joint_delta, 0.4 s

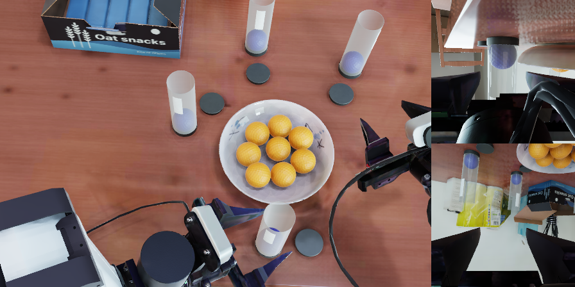R joints 12 55 32 -2 -7 -11, 317 -202 187, 84 35 -42, -42 90 -10, 58. L joints -63 114 25 75 0 -1, 201 -70 52, 46 -85 -25, 88 48 -2, 66. Camera -3 6 741, 44 1 -90, 4 -100 1

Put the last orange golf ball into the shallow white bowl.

R500500500500500500501 L502432448484502502501
